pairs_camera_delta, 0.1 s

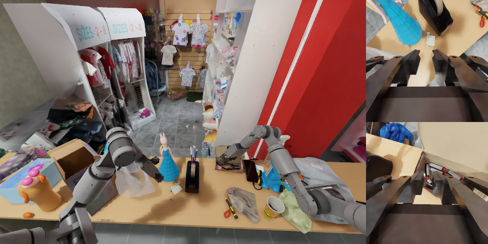R 255 248 939, -28 60 75, 93 -3 36, 16. L -117 256 701, 23 62 75, 71 42 -56, 26. Base. Camera 814, 0 -81 -58

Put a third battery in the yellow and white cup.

R: position x=-1 y=+1 z=+1 rotation rx=-0.1 ry=+0.0 rz=+0.8 grip=+1 | L: position x=+0 y=+0 z=+0 rotation rx=-0.1 ry=-0.1 rz=+0.0 grip=+2 | base forward=+0 left=+0 turn_left=+0.0
